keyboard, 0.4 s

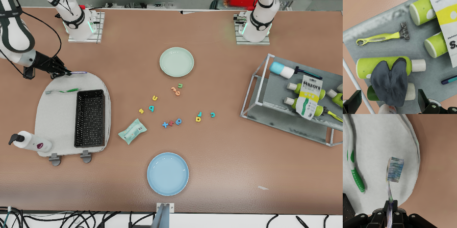R -530 941 550, 53 85 7, -16 2 99, 10. L 772 745 358, -2 100 0, -69 -1 72, 89. Camera 1035, 1 95 33, 100 -1 0

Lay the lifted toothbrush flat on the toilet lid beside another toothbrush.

R> f1 w1 x9
